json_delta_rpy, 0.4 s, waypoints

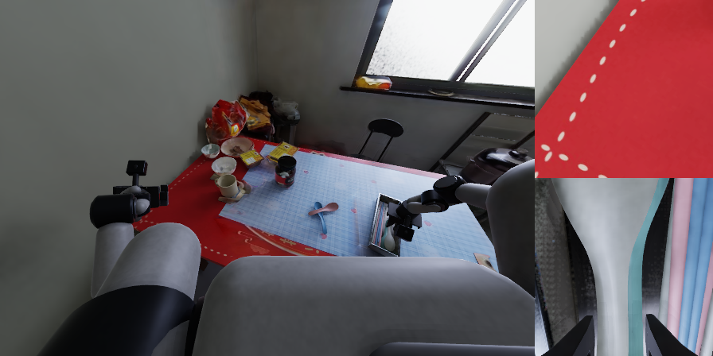R 383 -440 34, -1 -1 -100, 53 85 -1, 22. L 410 468 200, 70 33 -63, 25 -94 -22, 89. Base. Camera 61 59 627, 71 1 -71, 1 -100 0

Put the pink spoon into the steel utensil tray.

{"right": {"position": {"x": 1.9, "y": 10.0, "z": 11.4}, "rotation": {"roll": 1.4, "pitch": -0.5, "yaw": 0.1}, "grip": 0.25}, "left": {"position": {"x": 0.2, "y": 0.0, "z": 0.1}, "rotation": {"roll": 0.1, "pitch": 0.0, "yaw": 0.0}}}
